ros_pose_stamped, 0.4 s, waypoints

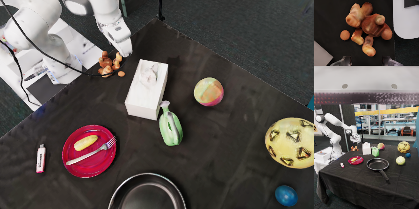R 253 159 98, 0 0 -100, -98 20 0, 60. Camera 767 -169 716, -31 34 -89, 75 66 -1
pose: {position: {x: 0.2531, y: 0.1590, z: 0.0979}, orientation: {x: 0.632, y: -0.775, z: -0.001, w: 0.001}}
gripper: {position: 0.0605}

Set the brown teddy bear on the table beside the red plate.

pose: {position: {x: 0.2505, y: 0.1636, z: 0.0370}, orientation: {x: 0.632, y: -0.775, z: 0.000, w: 0.000}}
gripper: {position: 0.0618}
